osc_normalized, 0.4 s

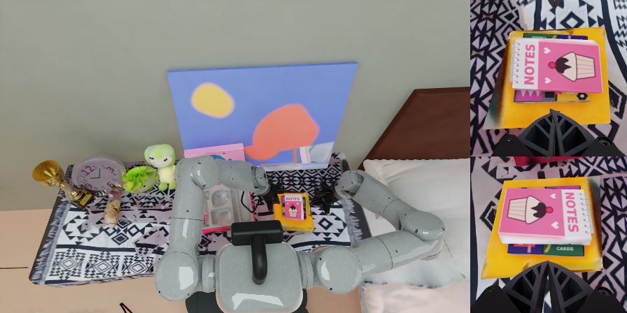R 346 -310 124, 5 48 -88, 99 -11 0, 0. L 362 -149 123, -5 -49 -87, -100 9 1, 0. Camera -132 46 1303, 54 0 -84, -4 -100 -2

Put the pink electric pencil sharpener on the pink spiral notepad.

[-0.008, -0.027, 0.007, 0.000, 0.000, 0.000, 1.00, -0.006, 0.039, -0.006, 0.011, 0.002, 0.048, 0.11]
